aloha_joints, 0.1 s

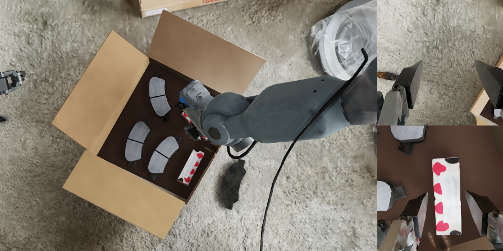R joints -5 71 -90 76 107 -19 32, 389 -24 27, 20 13 -97, 55 -83 0, 46. L joints 32 -23 25 -91 -95 38 -15, 503 347 223, 42 -20 -88, -6 -98 20, 60. Camera 136 38 1331, 19 -3 -98, -15 -99 0
[0.563, -0.405, 0.440, -1.583, -1.655, 0.669, -0.267, 0.60, -0.088, 1.247, -1.573, 1.325, 1.862, -0.336, 0.561, 0.45]

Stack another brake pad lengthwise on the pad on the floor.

[0.563, -0.405, 0.440, -1.583, -1.655, 0.669, -0.267, 0.59, -0.096, 1.235, -1.550, 1.339, 1.850, -0.347, 0.574, 0.47]
